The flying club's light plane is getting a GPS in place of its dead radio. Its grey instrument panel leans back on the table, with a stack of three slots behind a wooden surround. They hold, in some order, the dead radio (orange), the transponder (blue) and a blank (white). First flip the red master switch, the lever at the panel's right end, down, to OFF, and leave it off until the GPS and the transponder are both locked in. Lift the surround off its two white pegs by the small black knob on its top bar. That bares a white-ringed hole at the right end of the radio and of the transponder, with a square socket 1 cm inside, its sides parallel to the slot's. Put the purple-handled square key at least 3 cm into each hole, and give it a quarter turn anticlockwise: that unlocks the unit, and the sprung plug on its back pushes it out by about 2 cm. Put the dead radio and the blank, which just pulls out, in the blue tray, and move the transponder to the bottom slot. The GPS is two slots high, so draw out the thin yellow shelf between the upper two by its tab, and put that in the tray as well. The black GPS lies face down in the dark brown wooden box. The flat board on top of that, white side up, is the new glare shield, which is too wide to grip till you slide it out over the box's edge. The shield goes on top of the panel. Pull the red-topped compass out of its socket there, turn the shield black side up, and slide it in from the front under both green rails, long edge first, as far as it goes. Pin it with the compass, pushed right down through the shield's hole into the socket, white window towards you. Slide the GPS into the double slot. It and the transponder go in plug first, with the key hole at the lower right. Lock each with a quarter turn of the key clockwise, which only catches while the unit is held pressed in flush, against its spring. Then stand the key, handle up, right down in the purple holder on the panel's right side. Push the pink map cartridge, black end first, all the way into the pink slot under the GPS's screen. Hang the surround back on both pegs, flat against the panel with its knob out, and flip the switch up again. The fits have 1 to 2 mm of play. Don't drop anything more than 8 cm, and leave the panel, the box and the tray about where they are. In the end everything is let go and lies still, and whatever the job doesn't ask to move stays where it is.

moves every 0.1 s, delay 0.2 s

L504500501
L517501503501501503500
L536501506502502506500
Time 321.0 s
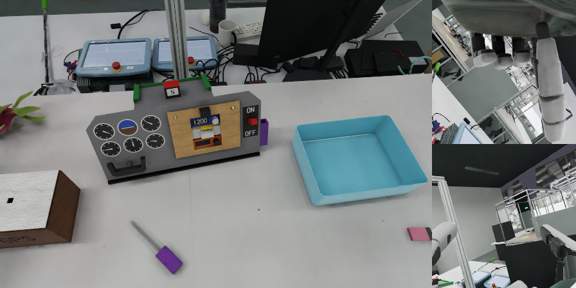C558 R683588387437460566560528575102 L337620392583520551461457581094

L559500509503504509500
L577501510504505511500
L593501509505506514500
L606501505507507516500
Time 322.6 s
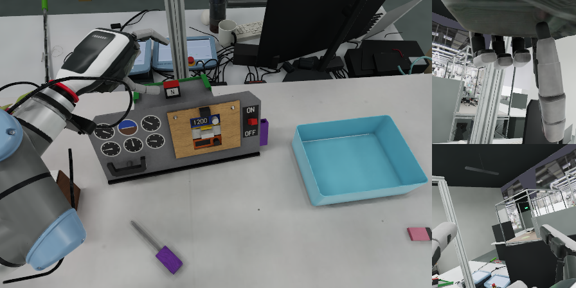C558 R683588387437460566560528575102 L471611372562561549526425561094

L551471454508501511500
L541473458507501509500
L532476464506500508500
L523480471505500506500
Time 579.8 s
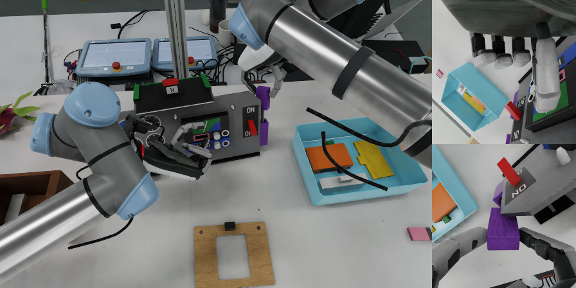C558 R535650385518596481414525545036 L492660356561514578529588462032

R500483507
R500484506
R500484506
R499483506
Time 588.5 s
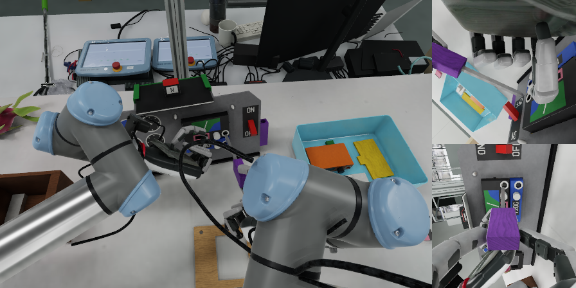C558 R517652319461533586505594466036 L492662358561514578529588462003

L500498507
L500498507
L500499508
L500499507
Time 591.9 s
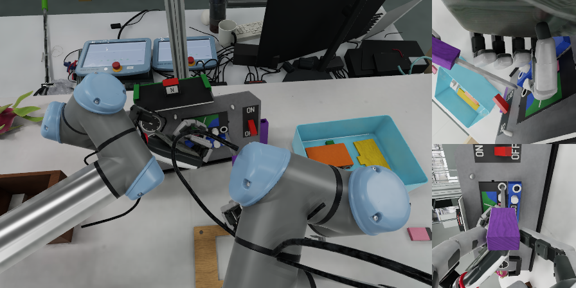C558 R516654322463535586507593465036 L492663365561514578529588462000

R496502509
R496502509
R496502508
R497502508
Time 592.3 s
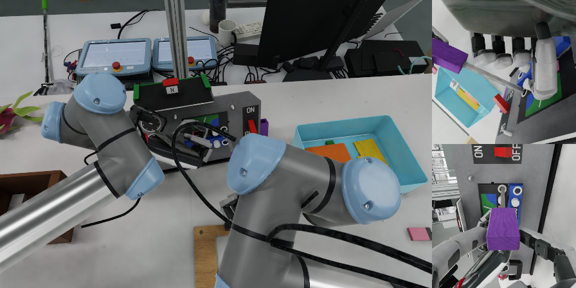C558 R516655326463535586507593465036 L492663365561514578529588462000

R497501506
R497501505
R497501504
R497501505
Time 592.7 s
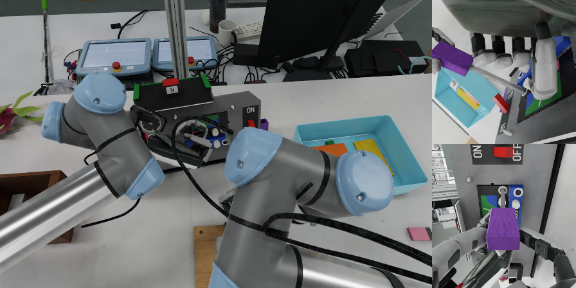C558 R515656329463535586507593465036 L492663365561514578529588462000

R497500505
R497500504
R498500503
R498500503
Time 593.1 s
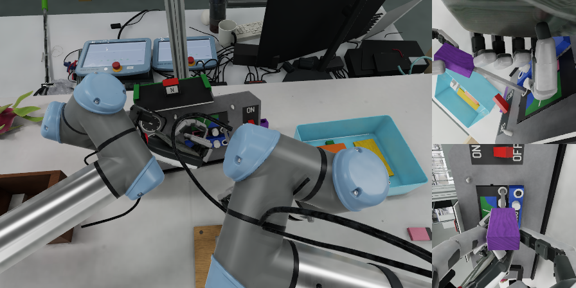C558 R515657330463535586507593465036 L492663365561514578529588462000

R497500503
R497500503
R497500503
R498500503
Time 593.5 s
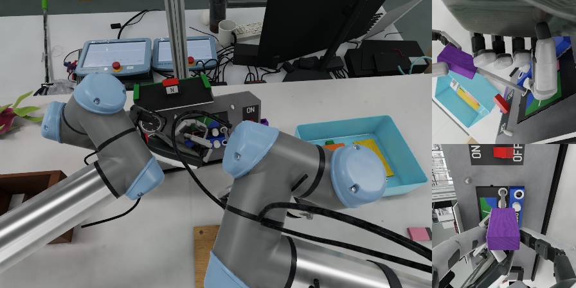C558 R514657331463535586507593465036 L492663365561514578529588462000

R498500502
R498500502
R497500502
R497500503
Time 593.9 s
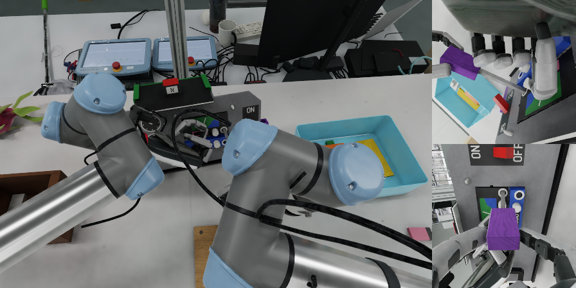C558 R514658332463535586507593465036 L492663365561514578529588462000

R497499503
R498499503
R498499502
R498500502
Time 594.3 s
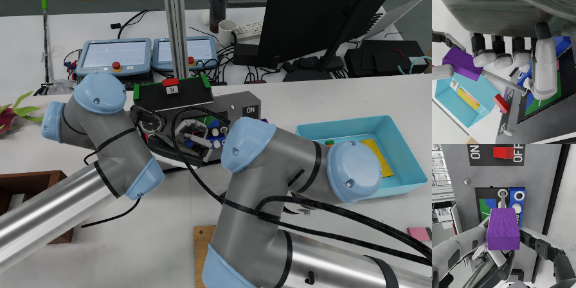C558 R514658333463535586507593465036 L492663365561514578529588462000

R497500502
R497500501
R498499500
R498499500
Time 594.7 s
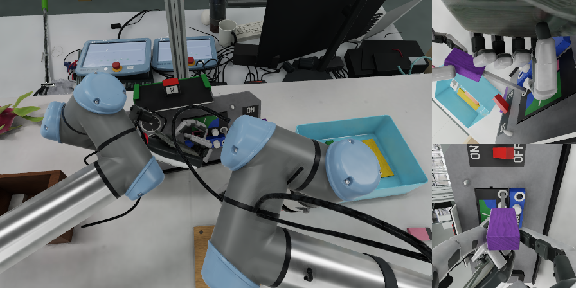C558 R514658334463535586507593465036 L492663365561514578529588462000

R498499500
R498499500
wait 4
R500499500499503508490
R499499500497506515490
R501500500496509521490
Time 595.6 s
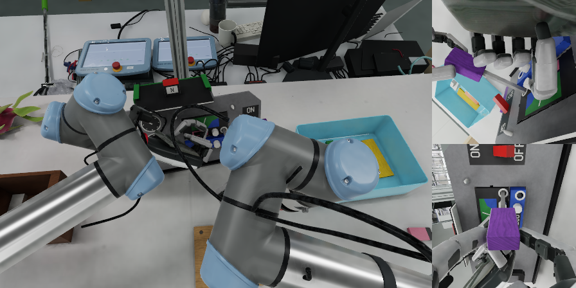C558 R513658334463535586506593465036 L492663365561514578529588462000

R501501500496509520490
R502501499496509520490
R501501499495509520490
R501502498495508521490
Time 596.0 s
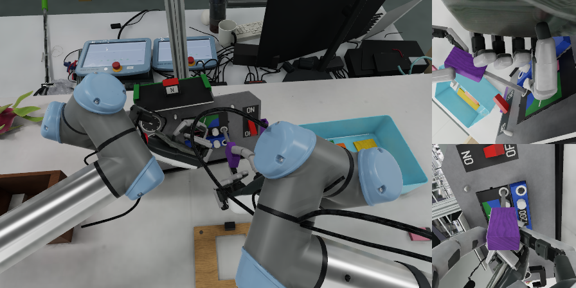C558 R513658334463530588481590461036 L492663365561514578529588462000

R501502498496508521490
R502502498496508521490
R502502498496508520490
R502502498495508520490
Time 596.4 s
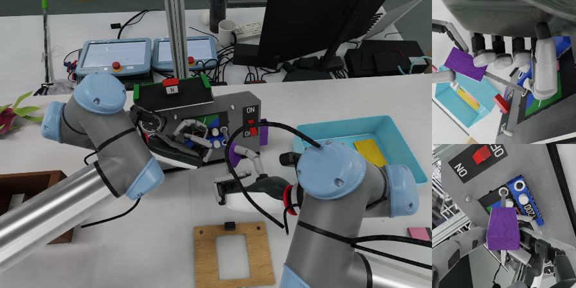C558 R512657335465526590454579460036 L492663365561514578529588462000

R502502498495508520490
R502502498495508521490
R502503498496507521490
R501502498496507521490
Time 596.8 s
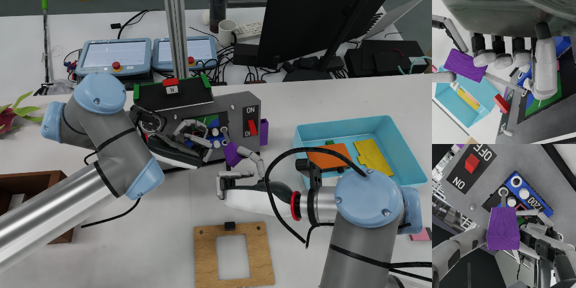C558 R513657335468522592434565461036 L492663365561514578529588462000

R501502498496508521490
R501503498495508520490
R501504497495508520490
R501503497495507520490
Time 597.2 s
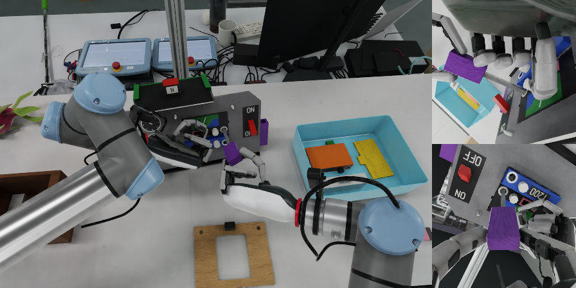C558 R513657335472518594415540467036 L492663365561514578529588462000

R501504497496507521490
R501503497496507521490
R501503498495507521490
R501503498495507521490
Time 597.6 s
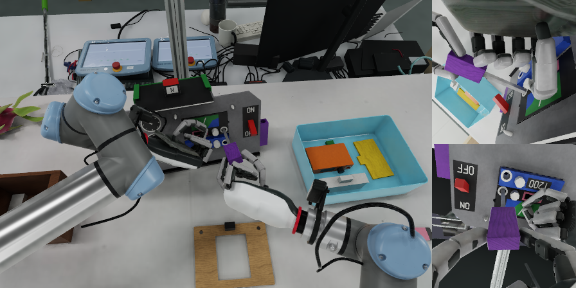C558 R513657335476516596405515474036 L492663365561514578529588462000

R500504498495507521490
R500504497498502505490
R500503497501497490490
R501499492502495487490
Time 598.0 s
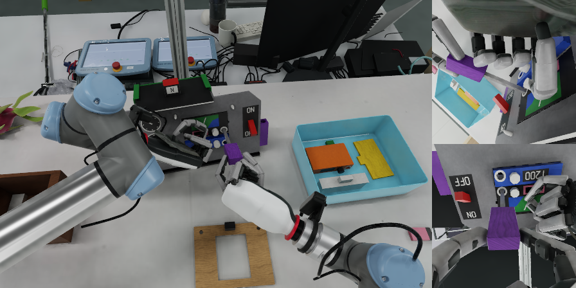C558 R513657335481516597402489482036 L492663365561514578529588462000

R502496488501498495490
R503495484
R503495483
R503497487
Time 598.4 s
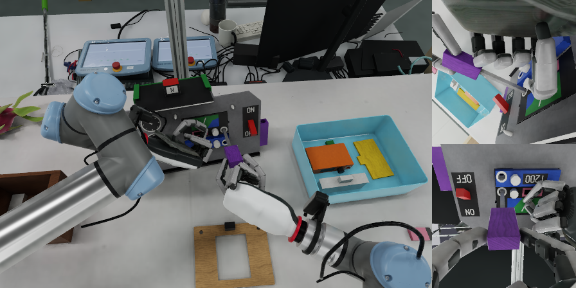C558 R513656332479517596402499479036 L492663365561514578529588462000

R503497486
R504497486
R504496483
R505496483
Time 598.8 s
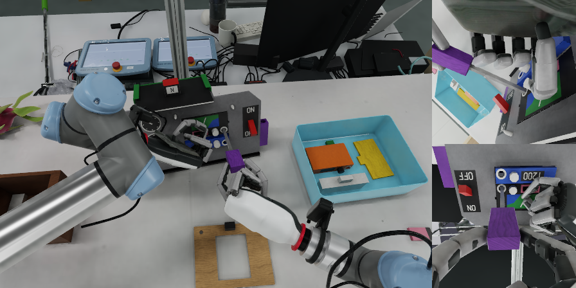C558 R514654328479517596402498479036 L492663365561514578529588462000

R503498487
R503500490501498494490 L500498495
R502502493502496489490 L499496489
R502502493502494485490 L500494484
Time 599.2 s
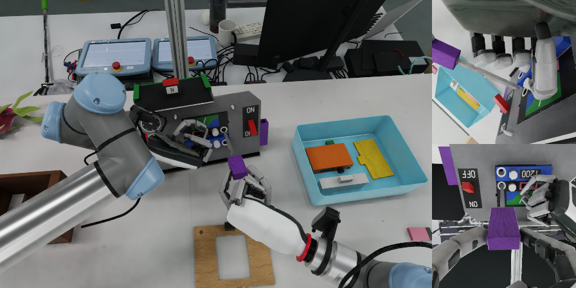C558 R515653323479517596402499479036 L492663365561514578529588462000

R502502494502494485490 L502496482
R501501494503494484490 L503497482
R501501494503495487490 L502498484
R501501494503495487490 L503504487
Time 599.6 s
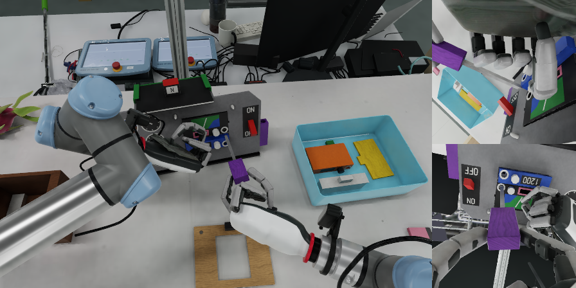C558 R516654321476518595405514473036 L492662362560514579529588462000

R501502494502495487490 L503510490
R501501494502495486490 L503514492
R501501495502495486490 L503515492
R501501496502495486490 L503516493
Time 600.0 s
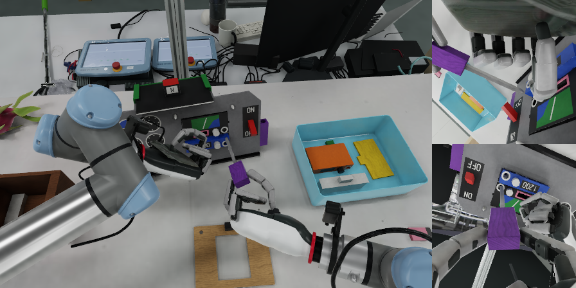C558 R516654319473519594411533468036 L492663357560514579529588462000

R501501496503495486490 L504517492
R501502497503495486490 L503516493
R500502497503495486490 L503515493
R500502498502495486490 L503514493
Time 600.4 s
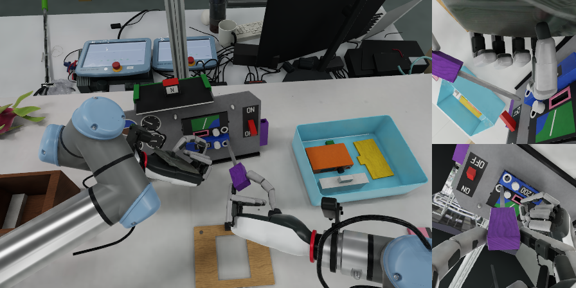C558 R516655317471521593419547464036 L492668355560514579529588462000

R500503498502494484490 L503513497
R501504498503494483490 L503512500
R500503499502495487490 L503508502
R500503498502496488490 L505503503
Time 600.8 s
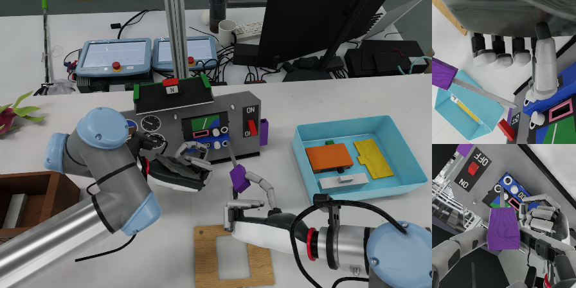C558 R516656317468523592434564461036 L492673354560514579529588462000

R501503499502496488490 L505501504
R501504498502495486490 L504501506
R501503499501497492490 L503499505
R501503499501497492490 L503499505
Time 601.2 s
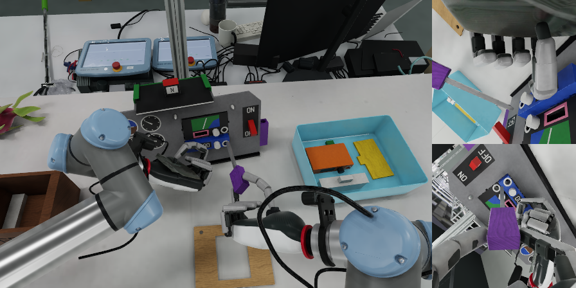C558 R516657316467525591448575460036 L492676355560514578529588462000

R501503499502497492490 L503499505
R501504498502496489490 L503500506
R501503499501497491490 L503499506
R501502499501498493490 L503498504
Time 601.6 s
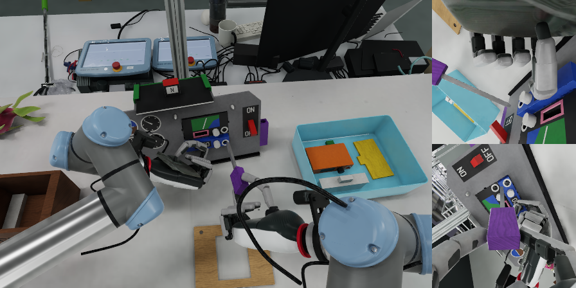C558 R516657316466527590458581460036 L492676357561514578529588462000

R501502499501498494490 L503498504
R501502499501498494490 L503498504
R500503498501497493490 L503499505
R500502499501498494490 L503498504
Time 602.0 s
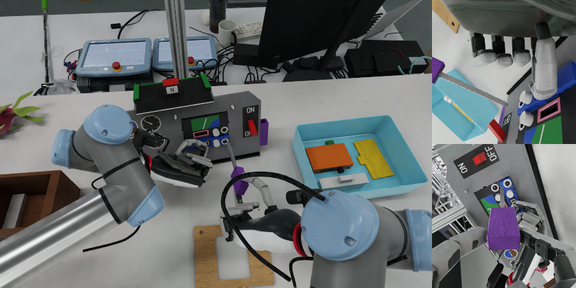C558 R516658316466528589467585460036 L493677358560514578529588462000

R501502499501498494490 L503498504
R501502499500498495490 L503498503
R501503498500498495490 L503498504
R501502499500499496490 L503498503
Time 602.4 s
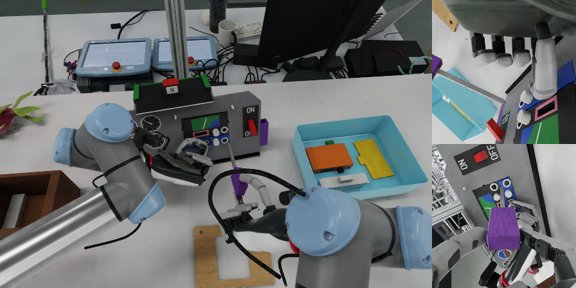C558 R516658316465530589474588460036 L493677360560514578529588462000

R501502499501498493490 L503498502
R500503498502497490490 L503497501
R500504498502495488490 L503497500
R500504498502496490490 L503497500
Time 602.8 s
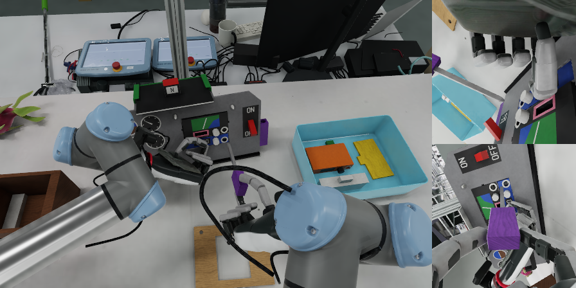C558 R516659316465531588481590461036 L493678360561514578529588462000

R501504498501496490490 L502498500
R501503498502497490490 L502498500
R500504497502496488490 L501498500
R500503497502496490490
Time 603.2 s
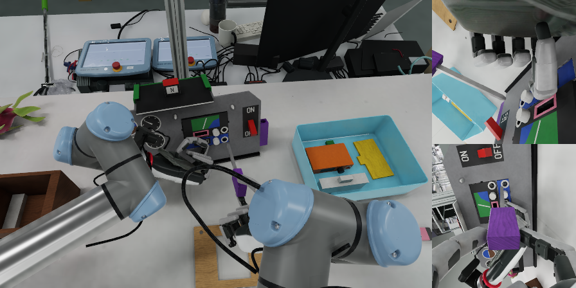C558 R516659315465533588493592462036 L493677360561514578529588462000

R500502498500498494490
R501501498
R501502499
R502501500
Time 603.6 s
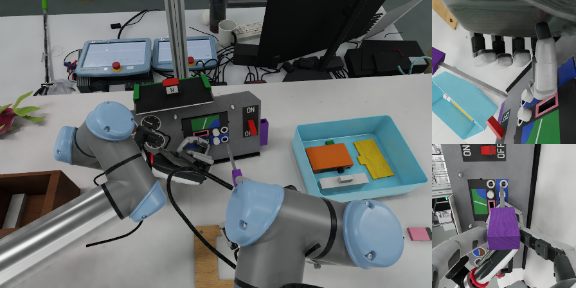C558 R516660315465535587506593464036 L493677360561514578529588462000

hold
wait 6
R502502505499498502490
R504503510498496503490
R504502511498496503490
